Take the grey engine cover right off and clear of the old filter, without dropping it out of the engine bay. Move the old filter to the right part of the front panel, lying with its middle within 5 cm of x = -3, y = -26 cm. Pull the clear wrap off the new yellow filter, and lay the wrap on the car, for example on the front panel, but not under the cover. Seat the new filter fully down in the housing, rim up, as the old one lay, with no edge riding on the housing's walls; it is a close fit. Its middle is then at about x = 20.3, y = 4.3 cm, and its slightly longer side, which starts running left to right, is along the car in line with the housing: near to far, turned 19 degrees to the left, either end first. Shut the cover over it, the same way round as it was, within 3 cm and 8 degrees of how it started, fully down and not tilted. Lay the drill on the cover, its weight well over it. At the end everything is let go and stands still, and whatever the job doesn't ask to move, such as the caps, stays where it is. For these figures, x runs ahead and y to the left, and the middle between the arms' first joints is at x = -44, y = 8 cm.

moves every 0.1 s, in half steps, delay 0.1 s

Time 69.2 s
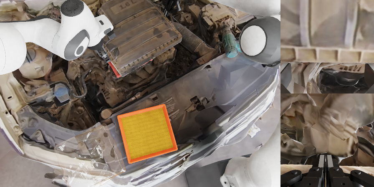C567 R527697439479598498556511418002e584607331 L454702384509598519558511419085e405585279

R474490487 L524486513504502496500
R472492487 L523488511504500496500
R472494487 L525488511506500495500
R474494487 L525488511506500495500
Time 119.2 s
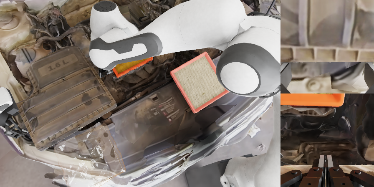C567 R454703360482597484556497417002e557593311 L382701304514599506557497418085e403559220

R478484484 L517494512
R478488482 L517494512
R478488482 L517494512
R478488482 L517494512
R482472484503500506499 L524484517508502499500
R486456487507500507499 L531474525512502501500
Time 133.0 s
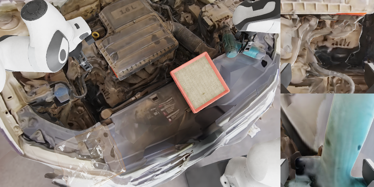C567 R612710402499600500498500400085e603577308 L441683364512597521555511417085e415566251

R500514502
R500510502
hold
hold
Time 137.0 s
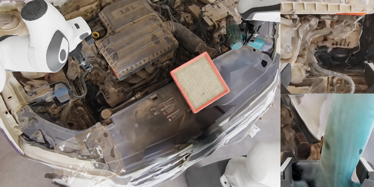C567 R606694403499600501501501400070e600571300 L441683364512597521555511417085e415566251

R432466504500494498490
R438468505502492498490
R462478504
R460484505500496498490
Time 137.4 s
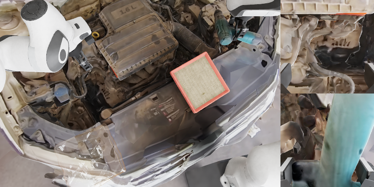C567 R595688404499600502505502400070e597570298 L441683364512597521555511417085e415566251

R450484506500494498490
R431476510502492498490
R449482508
R456488503500496498490
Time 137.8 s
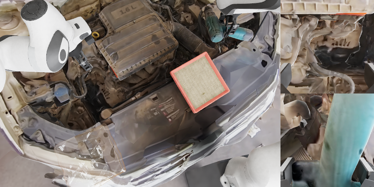C567 R583684405500600503510503401070e595569298 L441683364512597521555511417085e415566251

R455494507502494498490
R427490512502490498490
R443494509502494498490
R455496509500496498490
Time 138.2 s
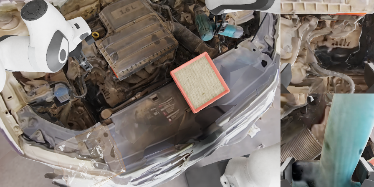C567 R571683407500600504515504401070e592570298 L441683364512597521555511417085e415566251

R457500511502494498490
R429498512502492498490
R441498509502494498490
R453500507500494498490
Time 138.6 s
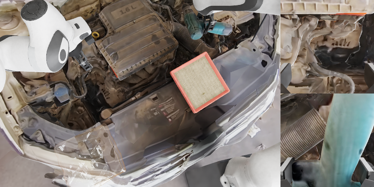C567 R559682408501600505520505402070e589571301 L441683364512597521555511417085e415566251

R455502513502494498490
R429502514502492498490
R441502509
R453502507502494498490
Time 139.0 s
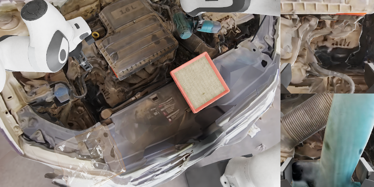C567 R547683410501600506525506403070e586574303 L441683364512597521555511417085e415566251

R455504513502492498490
R429506514502492498490
R441506509
R453504509502494498490
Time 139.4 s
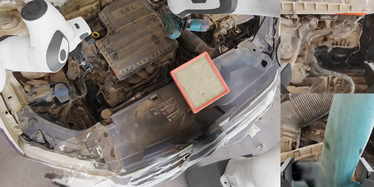C567 R535684411502600507530506405070e582577307 L441683364512597521555511417085e415566251

R453502513502492498490
R429506514504492498490
R440508507
R453506509502494498490
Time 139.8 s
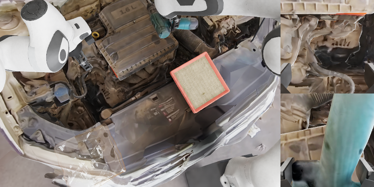C567 R523685413502600509535508407070e577581310 L441683364512597521555511417085e415566251

R453504513502492498490
R429504516502492498490
R440506507
R451506508502494498490
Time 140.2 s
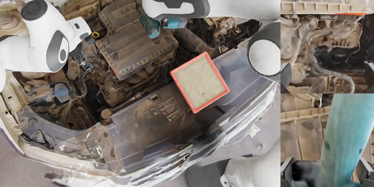C567 R511686415502599510540508409070e572586314 L441683364512597521555511417085e415566251

R451504516502492498490
R429508514502490498490
R442508507
R453510509502496500490
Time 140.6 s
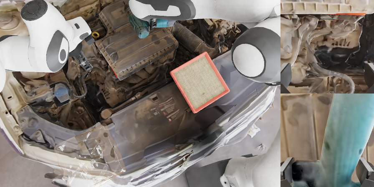C567 R500687416502599511545509411070e567591316 L441683364512597521555511417085e415566251

R461514510502496498490
R449518510502494498490
R458516501
R484516502
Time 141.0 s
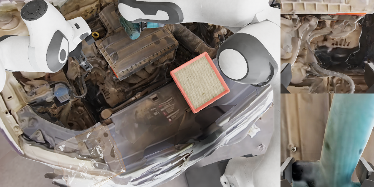C567 R491690417502599511548509413070e563598319 L441683364512597521555511417085e415566251

R500520504
R496528498
R487526495
R492514497
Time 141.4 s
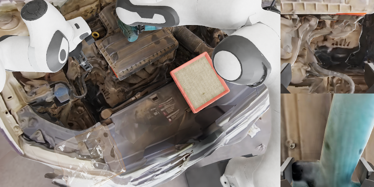C567 R490695417502599511548509413070e561600319 L441683364512597521555511417085e415566251

R498510502
R500514502
R498516502
R496514500
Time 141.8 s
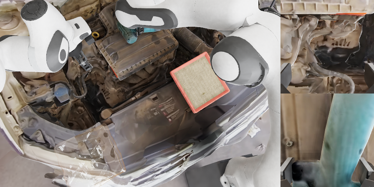C567 R490697416502599511548509413070e561601320 L441683364512597521555511417085e415566251

R498510502
R500510502
R500510502
R500510502
R500510502
R500510502
R500508500
R500508500
R500508500
R500508500502500500515
R500508500502500500515
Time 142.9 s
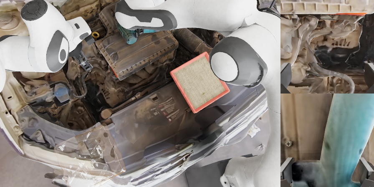C567 R490697417502599512548510413073e560601320 L441683364512597521555511417085e415566251

R500508500500500500515
R502506498498500500509
hold
hold
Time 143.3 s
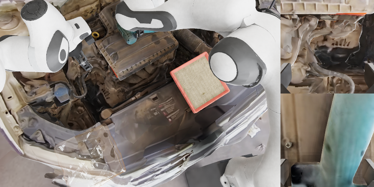C567 R490698417502599512548510413085e560601320 L441683364512597521555511417085e415566251

hold
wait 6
R500492498
R500484498
R499460494
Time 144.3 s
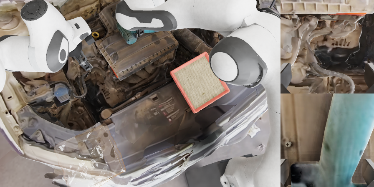C567 R490697417502599512548510413085e561600319 L441683364512597521555511417085e415566251

R499442492
R499424488
R499418488
R499424490
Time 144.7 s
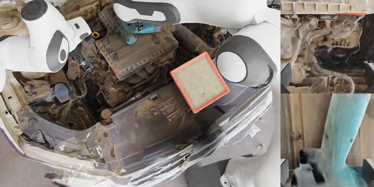C567 R489682415502599512548510413085e562595316 L441683364512597521555511417085e415566251

R497430490
R497462494
R498490498
R500508502
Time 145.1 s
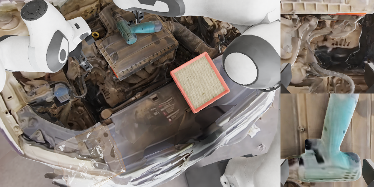C567 R489673413502599512548509413085e563591314 L441683364512597521555511417085e415566251

R500506504
hold
hold
hold
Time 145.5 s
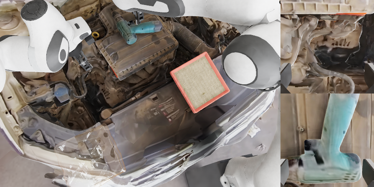C567 R489673413502599512548509413085e563591314 L441683364512597521555511417085e415566251

hold
hold
hold
hold
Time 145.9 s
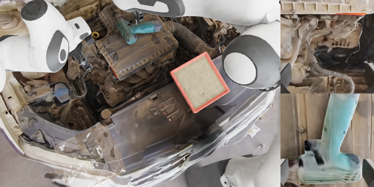C567 R489673413502599512548510413085e563591314 L441683364512597521555511417085e415566251

hold
hold
hold
hold
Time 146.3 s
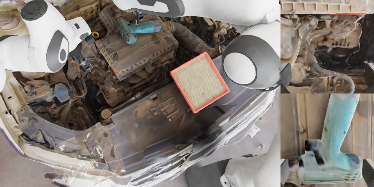C567 R489673413502599512548510413085e563591314 L441683364512597521555511417085e415566251

hold
hold
hold
hold
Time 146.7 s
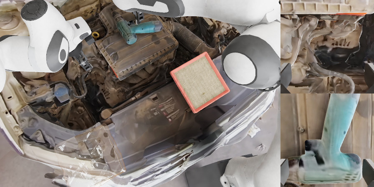C567 R489673413502599512548510413085e563591314 L441683364512597521555511417085e415566251

done
